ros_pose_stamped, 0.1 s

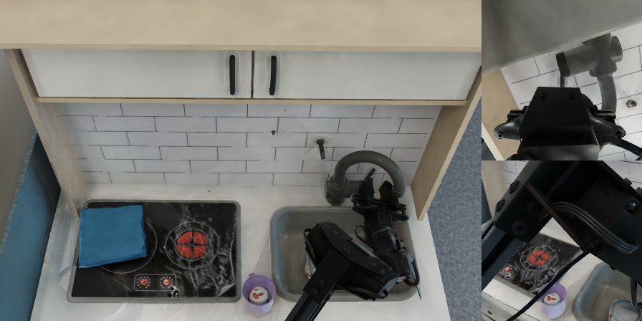R 395 -238 125, 100 1 -5, 1 96 30, 25. Camera -182 -16 945, 61 1 -79, 2 -100 0
pose: {position: {x: 0.3947, y: -0.2383, z: 0.1253}, orientation: {x: 0.105, y: 0.715, z: 0.106, w: 0.683}}
gripper: {position: 0.0246}

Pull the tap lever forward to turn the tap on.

pose: {position: {x: 0.4108, y: -0.2333, z: 0.1262}, orientation: {x: 0.106, y: 0.719, z: 0.110, w: 0.678}}
gripper: {position: 0.0248}
